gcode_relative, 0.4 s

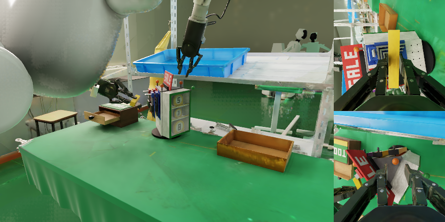R 499 -67 295, 17 33 -93, 9 -94 -31, 33. L 343 104 182, 23 -91 -34, -11 32 -94, 20. Camera -435 -534 422, 82 49 -28, 51 -86 0

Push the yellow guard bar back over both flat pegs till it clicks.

T1 G91 G1 X0.0 Y0.0 Z0.0 A0.0 B0.0 C0.0 S31.8
T2 G91 G1 X10.8 Y1.1 Z17.5 A-11.4 B-5.6 C10.0 S8.6
